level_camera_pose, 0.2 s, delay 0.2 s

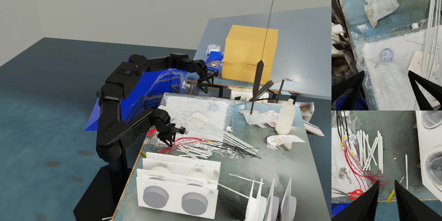R 30 1024 1202, 31 95 1, -38 14 -91, 34. L 286 1014 1742, 40 89 -21, -47 0 -88, 99. Base. Camera 1176, 0 56 83, 100 0 0
R507756550531595501462514409034 L572754686540589479453500412099 B500500500

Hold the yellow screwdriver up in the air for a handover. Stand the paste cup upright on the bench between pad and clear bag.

R494766553517597519438526425035 L581766680533592481454499411099
